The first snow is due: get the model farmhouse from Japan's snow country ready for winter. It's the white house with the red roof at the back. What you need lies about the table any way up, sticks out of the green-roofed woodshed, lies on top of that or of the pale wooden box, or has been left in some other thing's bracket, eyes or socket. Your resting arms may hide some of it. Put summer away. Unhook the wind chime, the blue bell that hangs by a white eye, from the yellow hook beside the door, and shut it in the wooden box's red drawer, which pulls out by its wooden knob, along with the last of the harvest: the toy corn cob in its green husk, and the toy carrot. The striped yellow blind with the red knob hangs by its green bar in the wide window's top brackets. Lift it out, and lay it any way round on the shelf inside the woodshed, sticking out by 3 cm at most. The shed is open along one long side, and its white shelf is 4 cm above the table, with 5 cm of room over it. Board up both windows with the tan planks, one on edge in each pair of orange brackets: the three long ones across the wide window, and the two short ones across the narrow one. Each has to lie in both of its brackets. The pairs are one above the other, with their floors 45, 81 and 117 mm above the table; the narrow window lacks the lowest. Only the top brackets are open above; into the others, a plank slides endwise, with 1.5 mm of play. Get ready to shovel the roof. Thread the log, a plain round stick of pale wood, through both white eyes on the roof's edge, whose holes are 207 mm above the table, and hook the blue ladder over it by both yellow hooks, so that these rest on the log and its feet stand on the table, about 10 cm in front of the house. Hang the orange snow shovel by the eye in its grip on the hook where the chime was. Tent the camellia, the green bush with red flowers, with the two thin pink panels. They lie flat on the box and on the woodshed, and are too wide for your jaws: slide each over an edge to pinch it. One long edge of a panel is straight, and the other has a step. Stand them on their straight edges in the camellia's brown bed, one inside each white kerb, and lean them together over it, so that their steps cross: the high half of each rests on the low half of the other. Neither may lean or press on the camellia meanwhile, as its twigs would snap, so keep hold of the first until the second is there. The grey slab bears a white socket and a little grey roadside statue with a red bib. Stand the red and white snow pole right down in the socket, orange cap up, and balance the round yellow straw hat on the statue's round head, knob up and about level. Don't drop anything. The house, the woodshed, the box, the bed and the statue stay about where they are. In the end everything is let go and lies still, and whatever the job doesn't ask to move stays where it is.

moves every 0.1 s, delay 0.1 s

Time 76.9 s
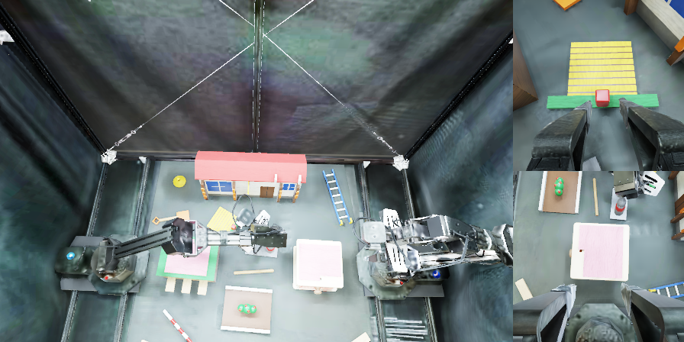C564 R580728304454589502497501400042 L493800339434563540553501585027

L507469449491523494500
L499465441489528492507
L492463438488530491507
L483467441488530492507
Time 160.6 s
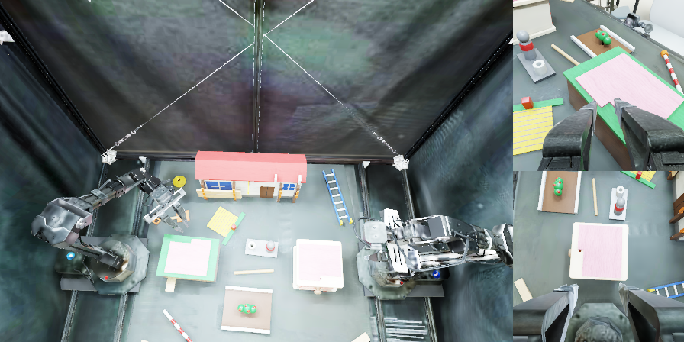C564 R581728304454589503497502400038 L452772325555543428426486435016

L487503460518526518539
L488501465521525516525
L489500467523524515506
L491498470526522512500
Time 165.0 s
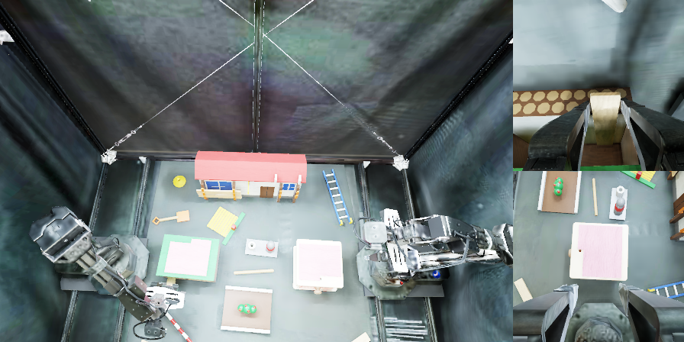C564 R581728304454589503497502400038 L438802290503593536400499510027

L500499500500500500484
L500499500500500500492
L500500500499500500492
L500500500500500500492
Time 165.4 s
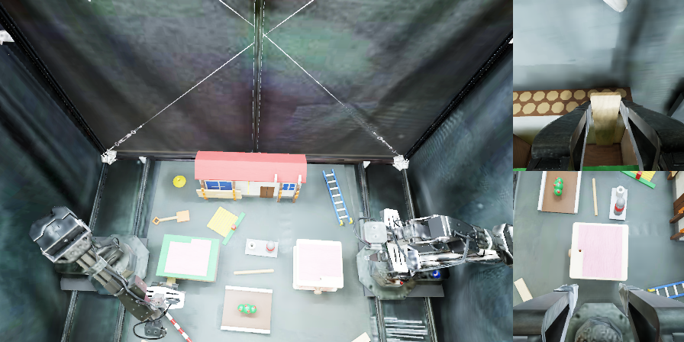C564 R581728304454589503497502400038 L438802290503593536400499510027

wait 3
L500499495
L499498491
L500498487
L501498483
L501498482
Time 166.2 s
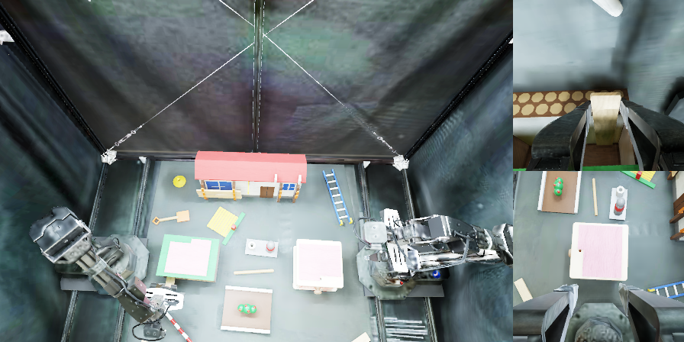C564 R581728304454589503497502400038 L437802288502593537400498509027

L502498482
L502498482
L501499482
L501499482
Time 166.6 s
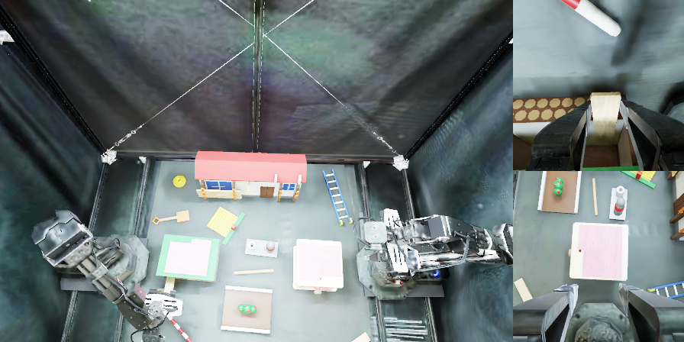C564 R581728304454589503497502400038 L437801284502593537400498509027

L501499482
L502498482
L502498482
L501498482
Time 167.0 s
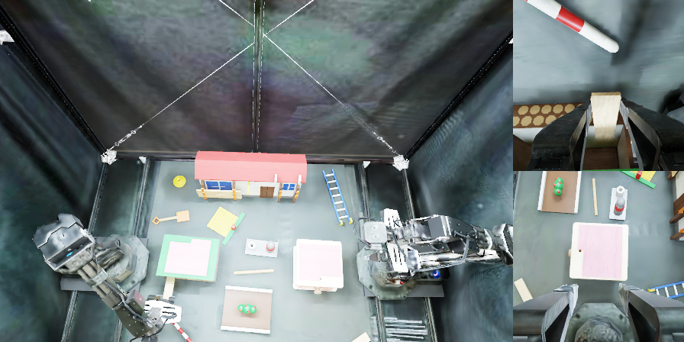C564 R581728304454589503497502400038 L437801279502593537400498509027

L501499482
L501499481
L501499481
L501498481
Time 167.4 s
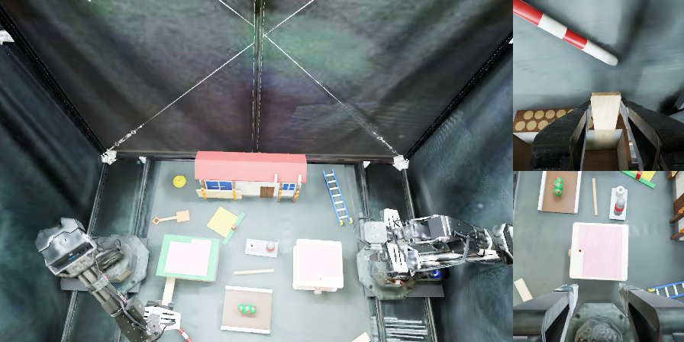C564 R581728304454589503497502400038 L436801275502593537400498509027

L500499482
L501499482
L501498481
L501498481
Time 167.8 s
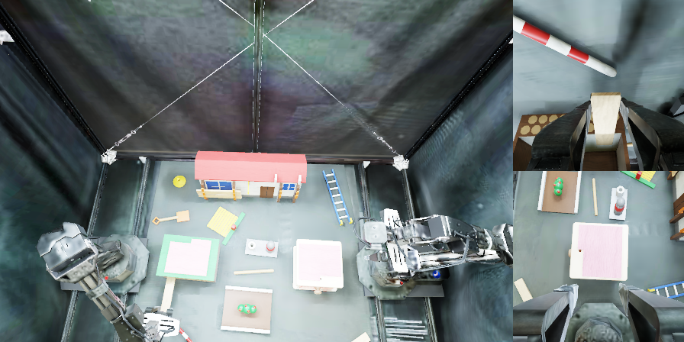C564 R581728304454589503497502400038 L436801270502593537400498509027

L500498481
L500498482
L500498481
L500499481
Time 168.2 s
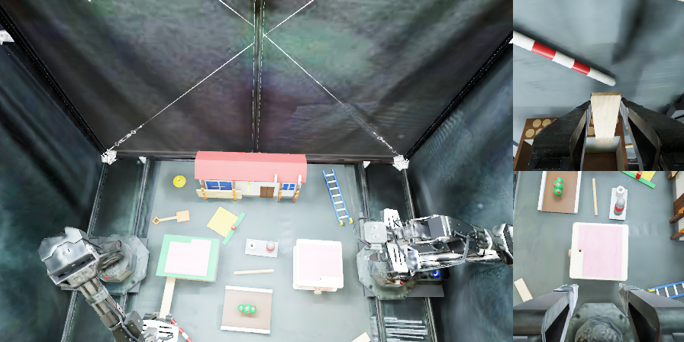C564 R581728304454589503497502400038 L436801266502593537400498509027

L501499481
L500498481
L500498482
L500497484
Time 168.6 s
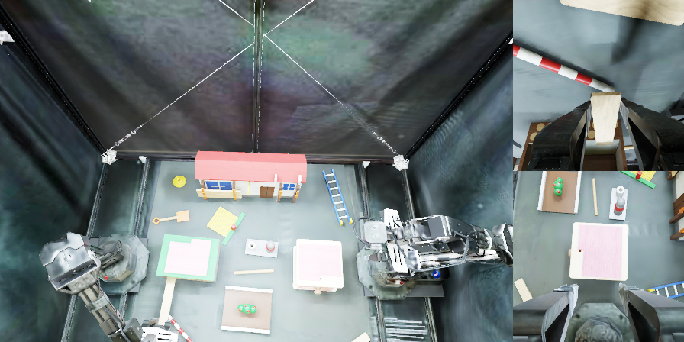C564 R581728304454589503497502400038 L435801262502593537400498509027

L500495487
L501492487
L500491486
L500489486
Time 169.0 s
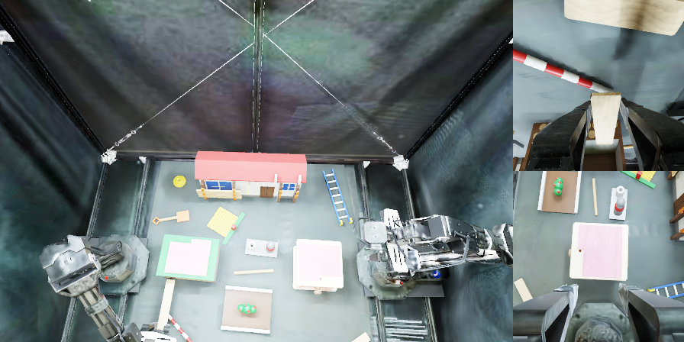C564 R581728304454589503497502400038 L435800259502593537400498509027

L500489485
L501489486
L500490486
L500493489
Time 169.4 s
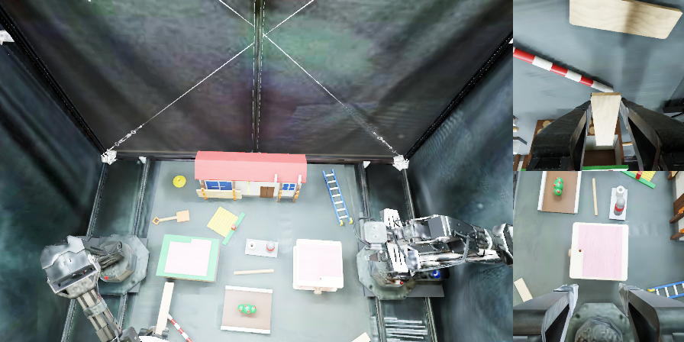C564 R581728304454589503497502400038 L435797256502593538400498509027

L500495491
L501497493
L501498494
L501498494
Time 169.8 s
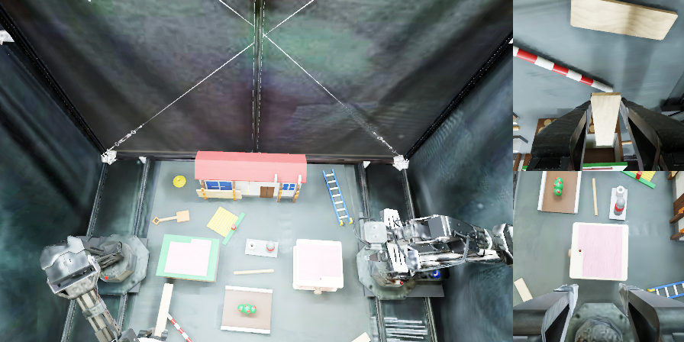C564 R581728304454589503497502400038 L435796256502593538400498509027

L501498494
L500498495
L500499497
hold
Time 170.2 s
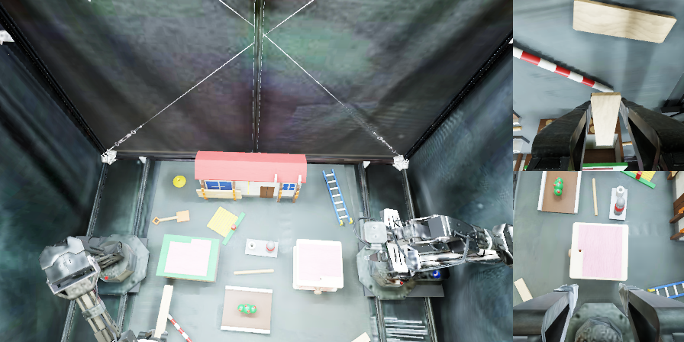C564 R581728304454589503497502400038 L435796254502593537400499510027

hold
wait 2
R492505503504500497500 L505499498493499501490
R483510506509500494500 L510499495486498503490
R469515504518499492507 L522493493476497502490
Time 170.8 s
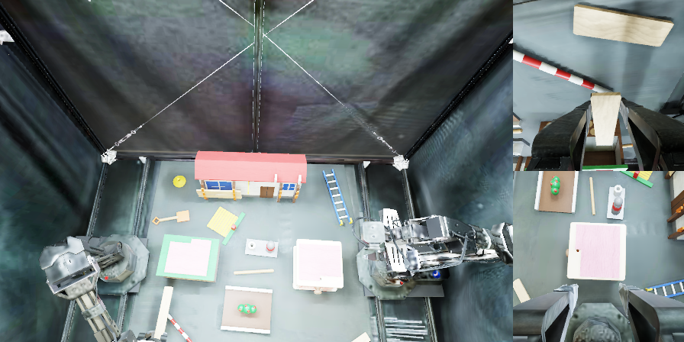C564 R578729306457590507496506400038 L436796252501595530401498510027

R459517502524498492507 L530488494469495500490
R451513491529495497508 L539480496465494495490
R448508484531493502500 L545474497465493490490
R451500471530490508500 L549467503467492485490
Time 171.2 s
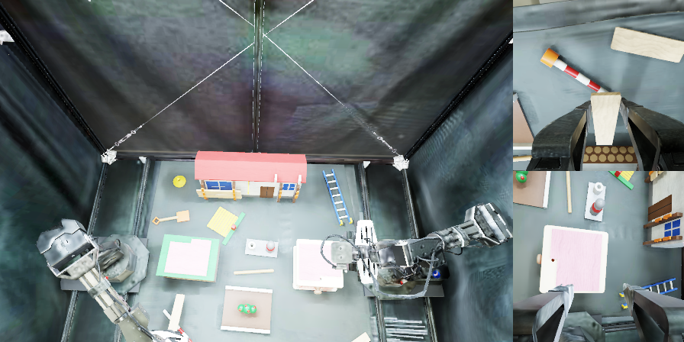C564 R563736304464587534502537407048 L449790249504600492400505505027

R454495463528489513500 L552462508469491481490
R464491462522489514500 L553458516473490478490
R472489465516490513500 L552456523477489476490
R481489475510493511500 L549457531483487476490
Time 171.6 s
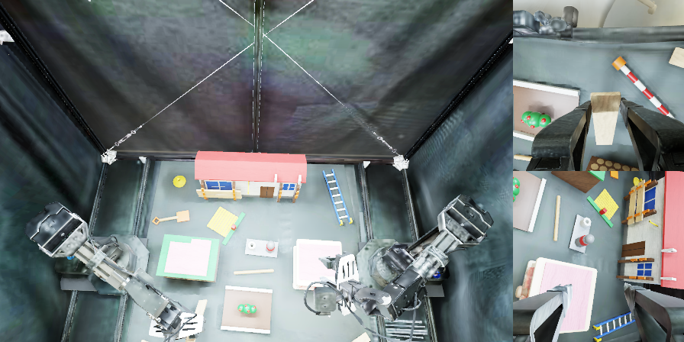C564 R550737291449569551508563422048 L467776253530587462405529491027

R487489482507495509500 L547457536487486475490
R493490490503498507500 L549462538490484475490
R497491496501499505500 L552466540492483475490
R499491500499500504500 L555471540494482476490
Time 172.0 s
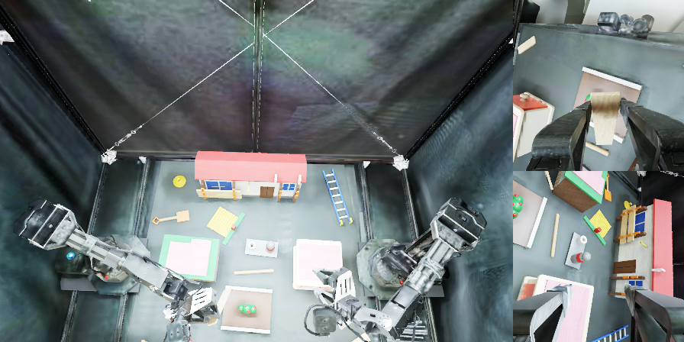C564 R547736286443563553508568427048 L485762265560568459420553470027

R499492501499500503500 L558473540496481476490
R499492501499501503500 L561478537496481476490
R499492501499501503500 L563479534496482474490
R500493501 L564473531495485470490
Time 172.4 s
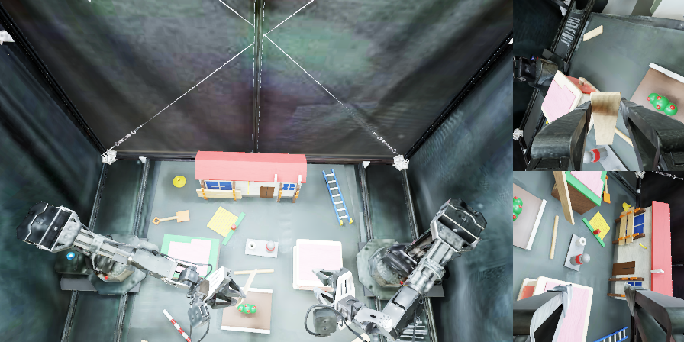C564 R546735286443562553507568427048 L505754276584546471446570453027

R501495501 L564468530494486467490
R501496500 L556465524491490465490
R501498500 L549464519490495463490
L535465512489502463490
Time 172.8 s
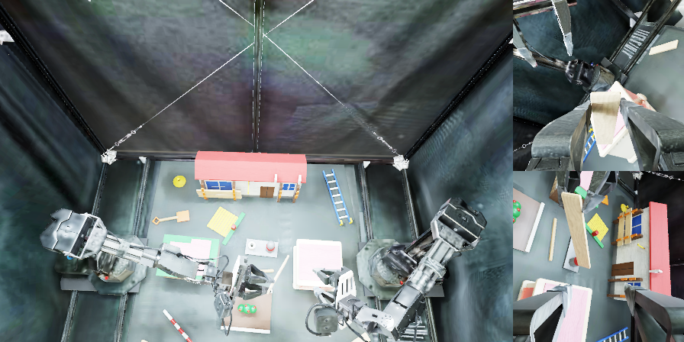C564 R547734286442562553506568427048 L525744283598507480482578441027

L525467506489506464490
L512473502489510468490
L504479499490511473490
L498485500492509481490
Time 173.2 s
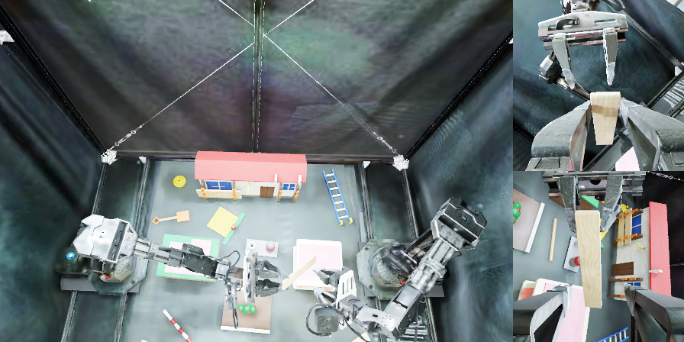C564 R547734286442562553506568427048 L531737283591468472504572431027

L496489502495507486490
L497492503497504492490
L499494505498501495490
L499495505
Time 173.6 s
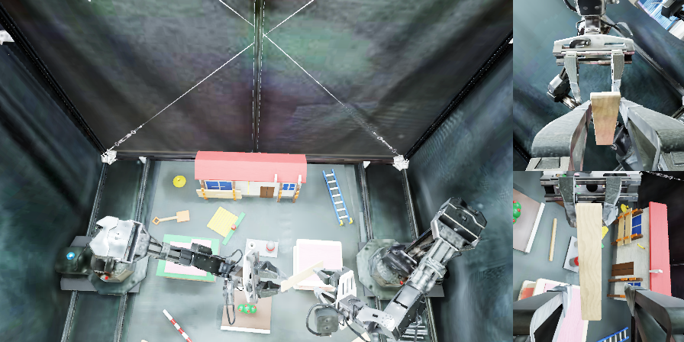C564 R547734286442562553506568427048 L530735282585458467506568427027

L499494506
L499495506
L500495506
L500496506
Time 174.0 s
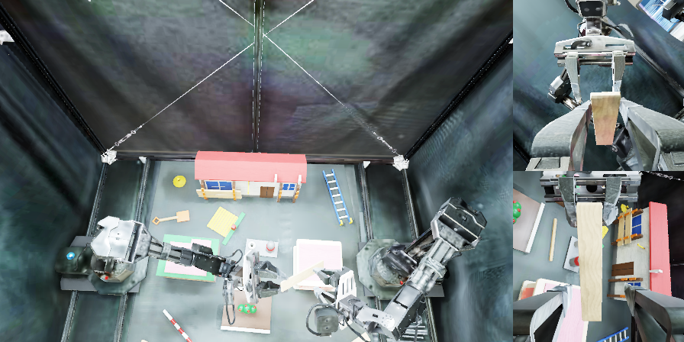C564 R547734286442562553506568427048 L530735283584457468507568427027

L500496505
L499497502
L499498500
hold
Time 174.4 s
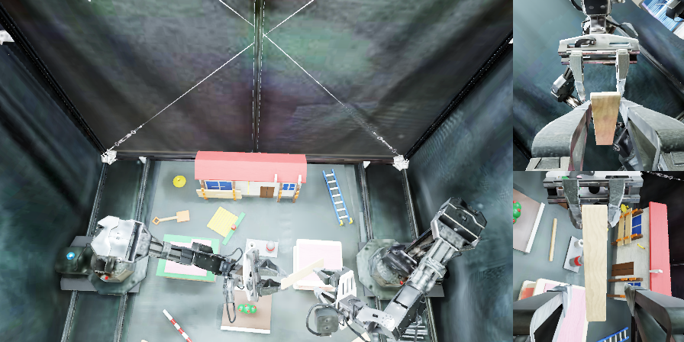C564 R547734286442562553506568427048 L530735284584456469508567427027

hold
R494508506
R488516511
R485520515
R486522516501500500500
R489519513
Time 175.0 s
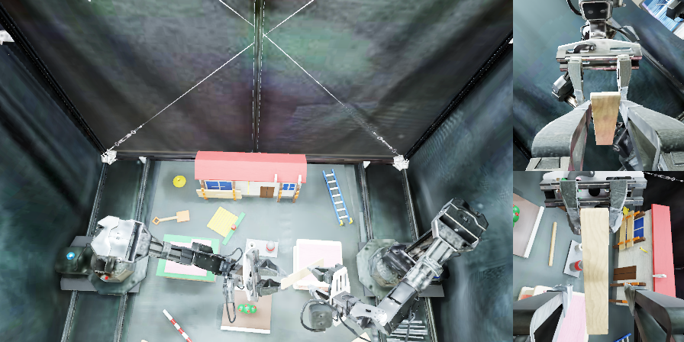C564 R542738289440562551505567426048 L530735284584456469508567427027

R492516510
R496511507
R499509504
R500508503502501498492
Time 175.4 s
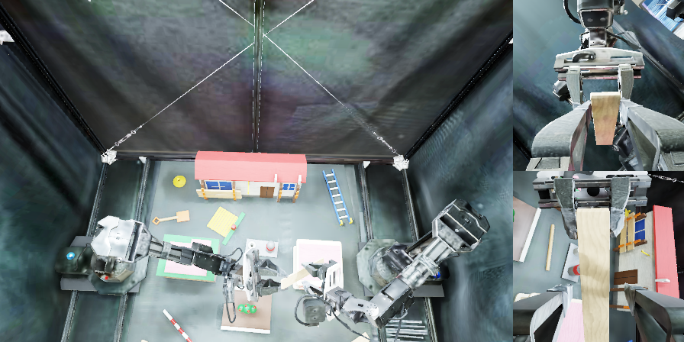C564 R540740291440561551505567426048 L530735284584456469508567427027

R500507503502501498492
R500507503502501498484
R501506503501501498484
R501505503501500498484
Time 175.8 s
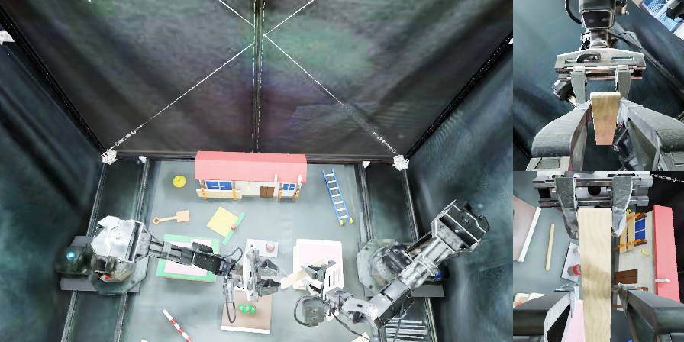C564 R540741291440561552505567426029 L530735284584456469508567426027

R500503502501500499484
R500503502501500499485
R500502501501500499485
R500503501500500499492
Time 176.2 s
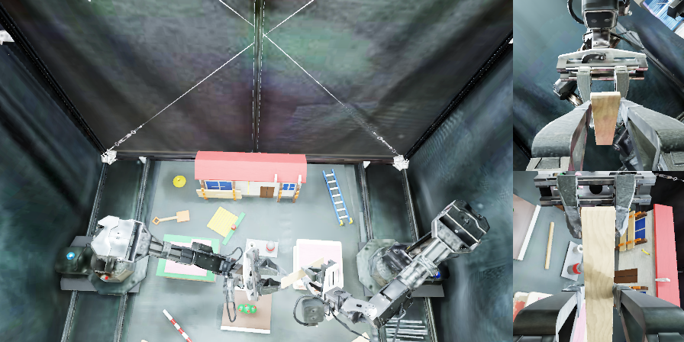C564 R540741291440561552506568426025 L530735284584456469508567426027

R500502501500500499492
R500502501500500499492
R500502501
R500502501
hold
R500502501
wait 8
L500499500500500500514
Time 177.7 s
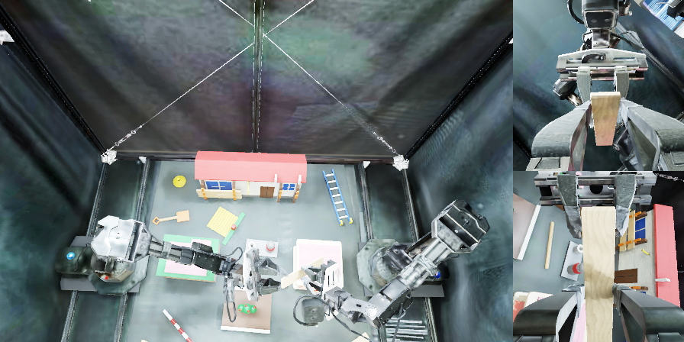C564 R540741291441561552506568427025 L530735284584456469508567426027

L500499500500500500514
L500499500500500500510
R500497497 L501502501
R500497496 L502503502
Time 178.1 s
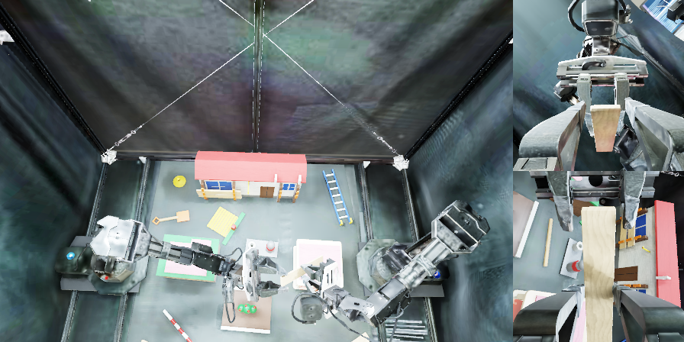C564 R540743292442562553506568427025 L529734284584455468508567426039

R500498497 L502502502
R500498497 L501502502
R500498498 L491506506
R500498498 L482511508
R495500508502504497490 L471518514496501503500
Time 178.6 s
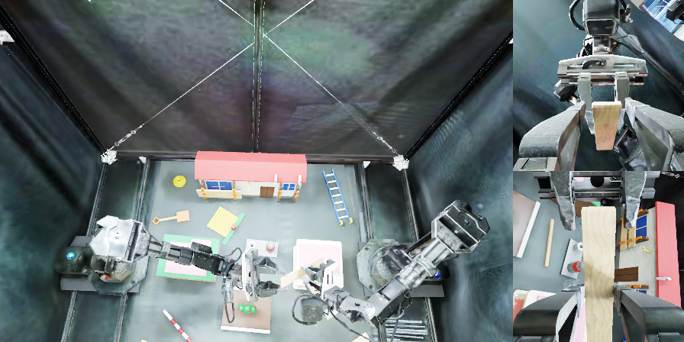C564 R540742292442562552506568427025 L527735284583455468508567426039

R490504516504508492490 L465521520493501505500
R482508531505515485490 L469521524483503511500
R476512542506520480490 L475518526475504515500
R473513548504522476490 L479517526470504516500
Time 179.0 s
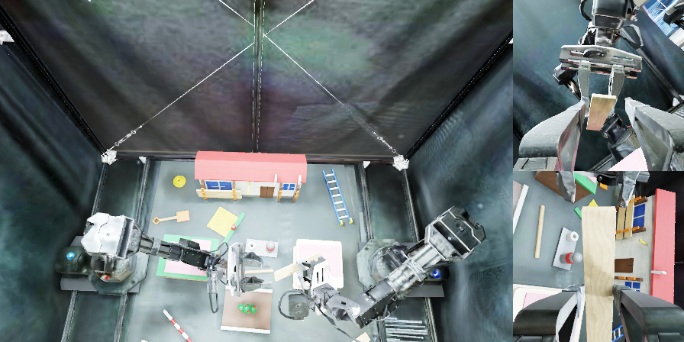C564 R535745299459566563509572431025 L517740290586458472498552415039

R473514550502523475490 L480518527469503517500
R477513543499520477490 L480519527468503516500
R480510537497517481490 L480519527468502515500
R485506527496512487490 L480519527467501514495
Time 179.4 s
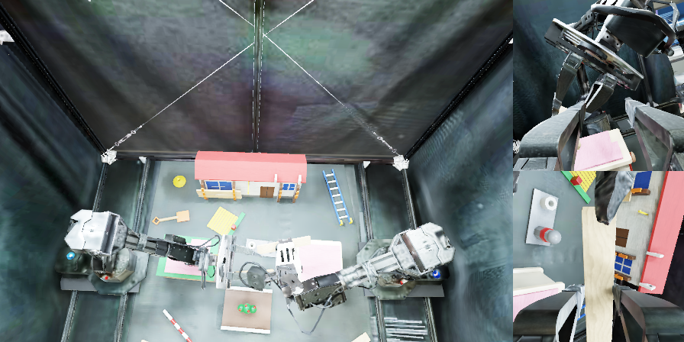C564 R526750315496571570514570430025 L511743299592465483486513402039

R489503520497509491490 L480521526467501514495
R495500511498506495490 L480520526467500513500
R498498505498503498490 L480521526467500512500
R500496502 L480522526467499511500
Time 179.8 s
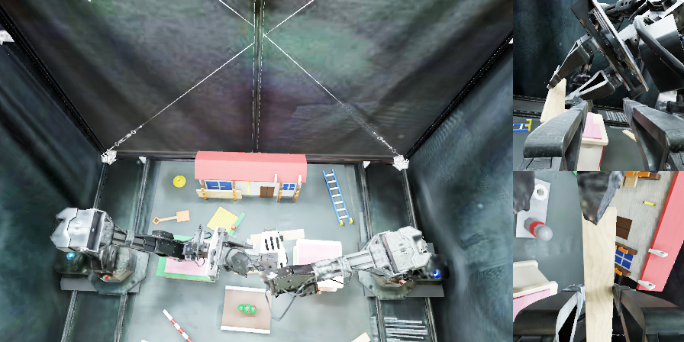C564 R524752319507573568515567427025 L504746307596472494485468406035

R500496502 L480521526467499511500
R500496502 L482521523470498510500
R500496502 L484520521474498508500
R500497503 L487518515482498506500
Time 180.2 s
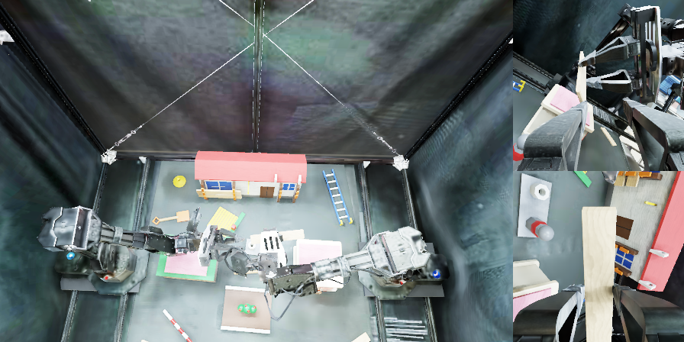C564 R523752319507573568515566427025 L499750315598480503489433426035

R501498502 L490515512488498505500
R501498501 L494514507494499504500
L497512504498499504500
L498511502500499503500
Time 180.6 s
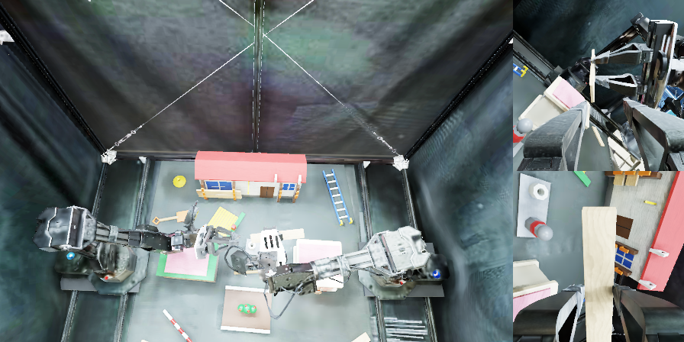C564 R524752319508573567515566426025 L497751318598483507491425434035

L498511501501499503500
L498511500501500503500
L498511500501500503500
L498510500501500503500
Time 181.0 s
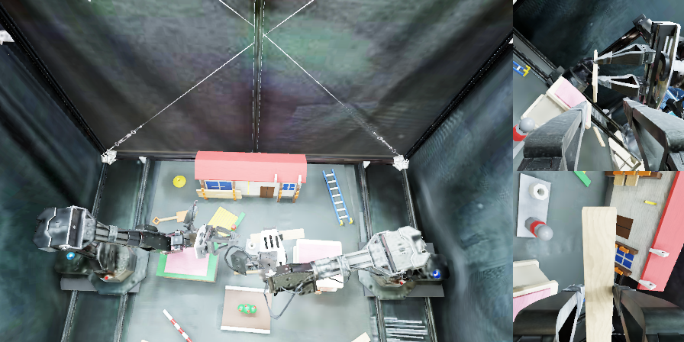C564 R524752319508574567514566426025 L496752318598484507492425435035

L499508500
L500506500
L500504501
hold
